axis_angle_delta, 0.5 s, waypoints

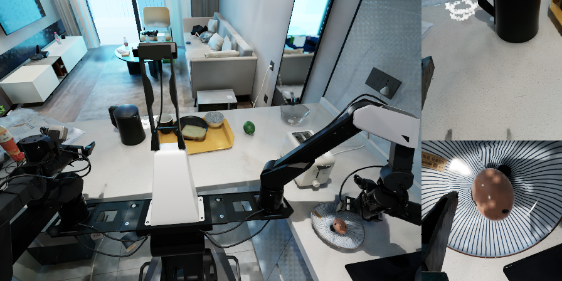R -93 -609 101, 27 -13 -95, -43 -90 0, 75. L 148 329 282, 97 -3 -24, -6 -99 -11, 101. Camera -445 -89 777, 75 -6 -65, -8 -100 1

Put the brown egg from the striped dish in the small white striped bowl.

right position: -0.5 1.5 -4.5; rotation: 0.05 -0.24 0.97 2.8; gripper: 7.4
left position: 0.0 0.0 0.0
